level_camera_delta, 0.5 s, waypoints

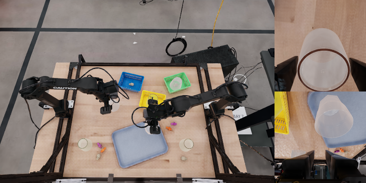R 48 890 233, -58 82 -1, 4 1 -100, 24. L -154 922 342, 24 97 -1, 11 -3 -99, 62. Camera 1030, 1 91 41, 100 -1 0

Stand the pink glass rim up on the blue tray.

R464482488503509560501 L509471440497514433459
